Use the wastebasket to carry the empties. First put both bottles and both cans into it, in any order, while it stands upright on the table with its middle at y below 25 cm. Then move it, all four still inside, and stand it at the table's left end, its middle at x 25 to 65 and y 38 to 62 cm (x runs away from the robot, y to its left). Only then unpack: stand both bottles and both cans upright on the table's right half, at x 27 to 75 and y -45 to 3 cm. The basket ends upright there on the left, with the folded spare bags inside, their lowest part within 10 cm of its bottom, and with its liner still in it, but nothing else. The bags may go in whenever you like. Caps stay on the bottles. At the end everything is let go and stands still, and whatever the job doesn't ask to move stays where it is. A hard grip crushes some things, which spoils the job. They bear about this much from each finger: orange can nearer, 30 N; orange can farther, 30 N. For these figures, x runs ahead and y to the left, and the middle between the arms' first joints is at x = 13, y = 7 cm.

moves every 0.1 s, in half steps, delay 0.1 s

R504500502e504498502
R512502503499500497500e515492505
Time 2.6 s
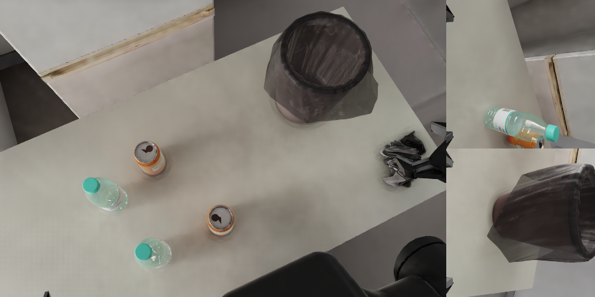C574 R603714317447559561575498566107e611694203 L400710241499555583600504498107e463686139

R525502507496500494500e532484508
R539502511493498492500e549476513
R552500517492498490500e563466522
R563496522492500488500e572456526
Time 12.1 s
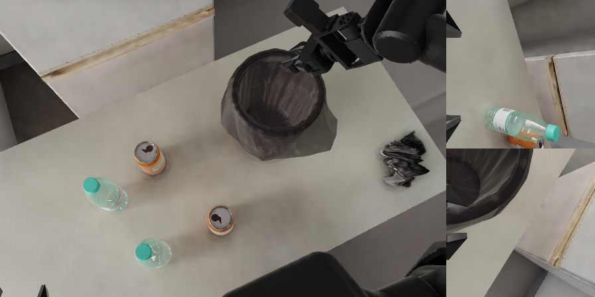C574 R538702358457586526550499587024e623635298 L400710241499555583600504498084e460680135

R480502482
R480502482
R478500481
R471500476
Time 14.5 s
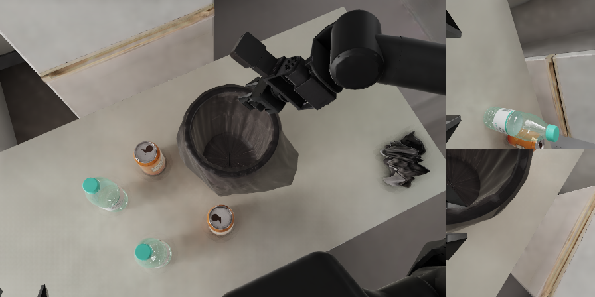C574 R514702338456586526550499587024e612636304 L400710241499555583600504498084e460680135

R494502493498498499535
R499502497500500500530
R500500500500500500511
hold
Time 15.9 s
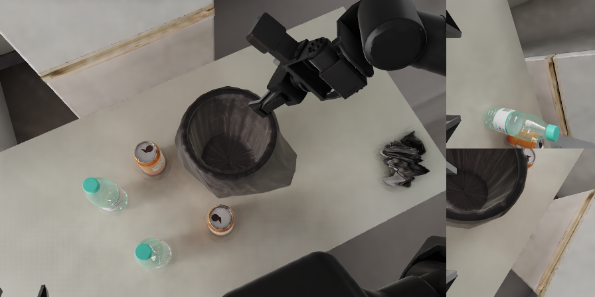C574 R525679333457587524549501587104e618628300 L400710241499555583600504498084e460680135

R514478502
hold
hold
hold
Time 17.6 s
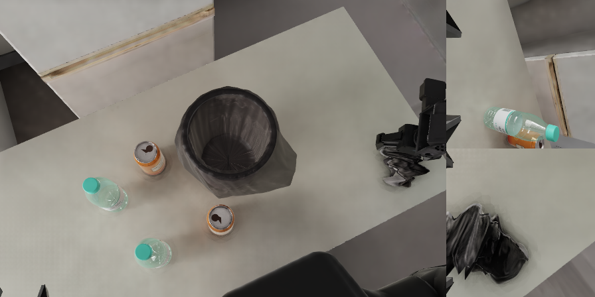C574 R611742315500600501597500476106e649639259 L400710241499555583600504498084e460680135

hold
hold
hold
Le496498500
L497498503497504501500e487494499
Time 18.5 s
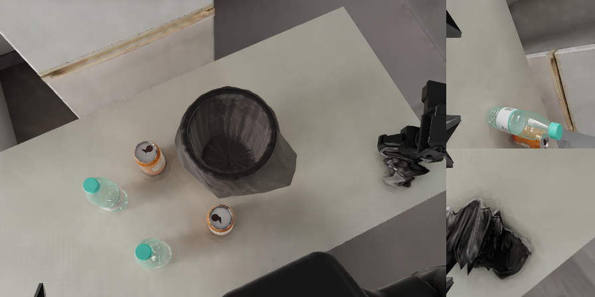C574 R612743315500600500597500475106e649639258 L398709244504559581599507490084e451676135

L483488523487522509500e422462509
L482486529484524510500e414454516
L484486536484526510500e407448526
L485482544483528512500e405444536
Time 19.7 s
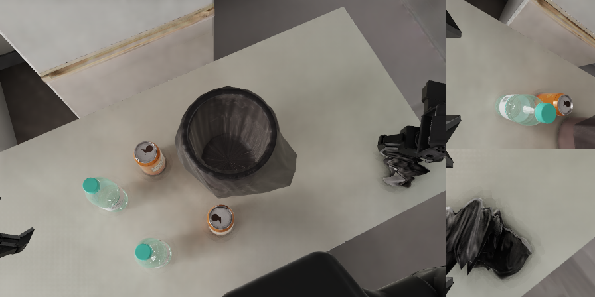C574 R612743315500600500597500475106e649639258 L401698279526586543569515429084e402642172

L572490589485536509500e469452628
L583494588485536509500e483456630
L588496581487536509500e495460627
L598498575488534508500e506468623
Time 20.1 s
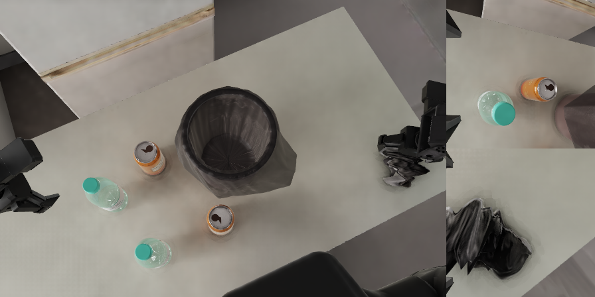C574 R612743315500600500597500475106e649639258 L417696296530592527547511412084e398633197

L602502566489532506500e516476617
L602504557489530504500e523480609
L599506549490528502500e527484600
L596506541492526503500e530490588
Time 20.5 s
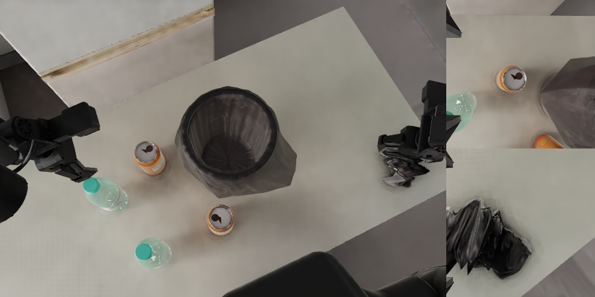C574 R612743315500600500597500475106e649639258 L435697307531594515529505405084e400629217

L587506530492522503500e532494576
L576506521493518501500e529496561
L561506516496514500500e524498548
L545504512497510501500e519498535
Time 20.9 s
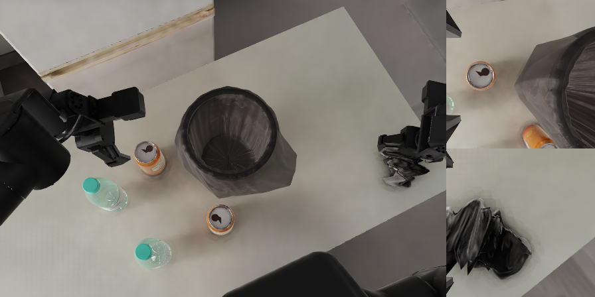C574 R612743315500600500597500475106e649639258 L453698313531595505514501401084e406627232

L528502506497506501500e512500521
L510502502e505500509
hold
hold
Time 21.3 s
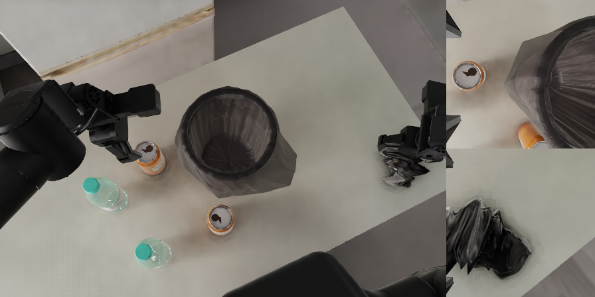C574 R612743315500600500597500475106e649639258 L456698314531595503511500401084e409628236

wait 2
L498552504e501522507
L497648503e506566520
L497682488e508580521
L499610478494500499500e505548509
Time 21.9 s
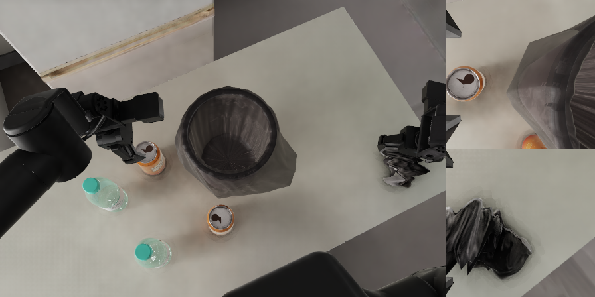C574 R612743315500600500597500475106e649639258 L456715316530595505511502401084e409633237

L501528492
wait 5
L499506502
L499514502
L500518500
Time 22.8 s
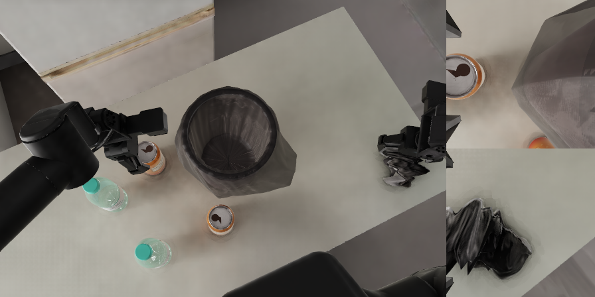C574 R612743315500600500597500475106e649639258 L456724314531595504511500401084e410639239

L501518498
L499516497
L499516497
L501514498
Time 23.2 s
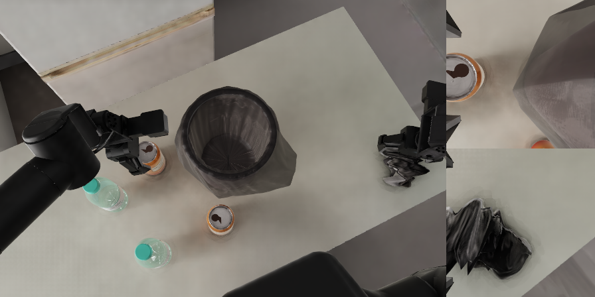C574 R612743315500600500597500475106e649639258 L456727314531595504511500401084e410640239

L501514498
L501512498
L499512497
L499512497
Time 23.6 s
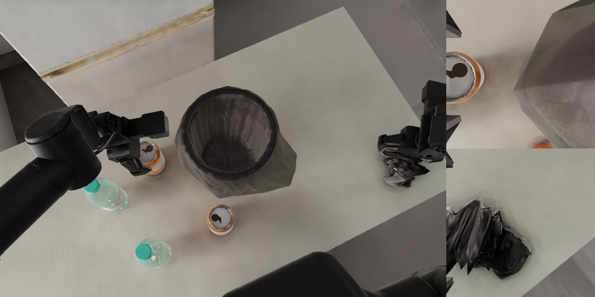C574 R612743315500600500597500475106e649639258 L456729314531595504511500401084e410641239

L499514497
L501514498
L501514498
L501512498
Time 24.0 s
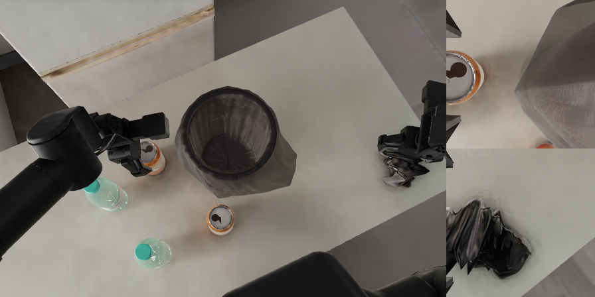C574 R612743315500600500597500475106e649639258 L456731314531595504511500401084e411642240

L499512497
L499512497
L499508497
L501506498
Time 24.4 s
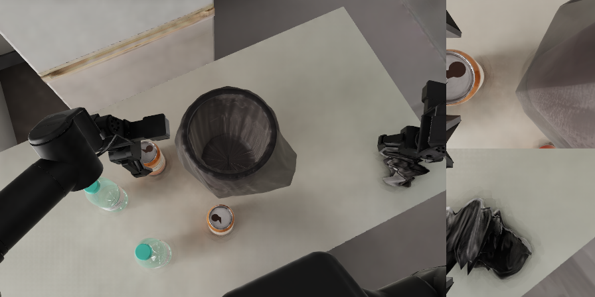C574 R612743315500600500597500475106e649639258 L456732314531595504511500401084e411643240

hold
hold
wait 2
L500502500500500500469
L500500500500500500469
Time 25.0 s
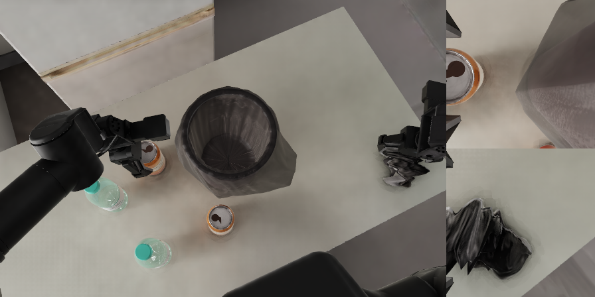C574 R612743315500600500597500475106e649639258 L456733314531595504511500401075e411643240

L500500500500500500477
L500500500500500500493
L498500499498500499495
L498500499498500499495
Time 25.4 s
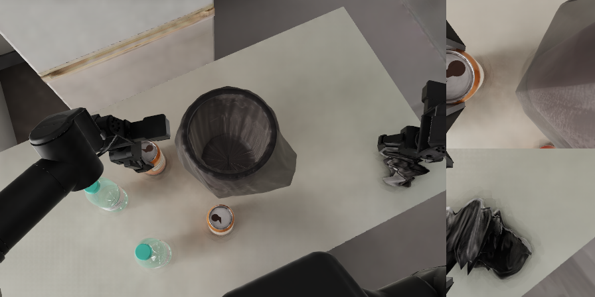C574 R612743315500600500597500475106e649639258 L456733314531595503511500401058e411643240

L500502500500500500495
L501476498500500500505
L501450498
L498416504
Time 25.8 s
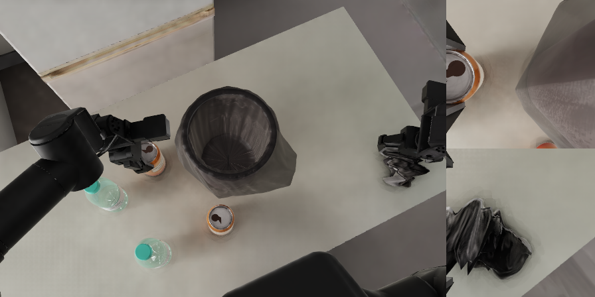C574 R612743315500600500597500475106e649639258 L456729313531595502511499401058e410640239

L499398506
L500388509
L499388506
L499386506
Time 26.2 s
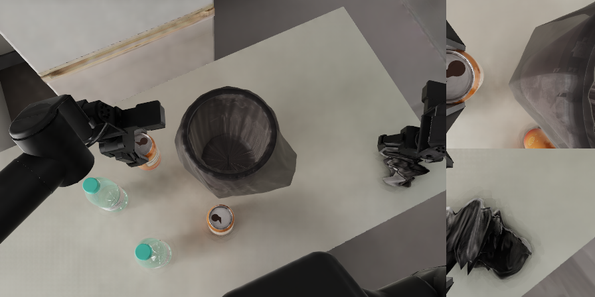C574 R612743315500600500597500475106e649639258 L456712313531595502511498401058e409633237

L499386506
L499388506
L499388506
L499388506
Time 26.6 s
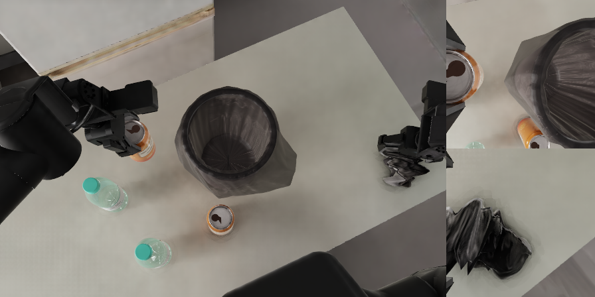C574 R612743315500600500597500475106e649639258 L456692313531595502511498401058e409624234

L499386506
L500388504
L502388505
L502430505
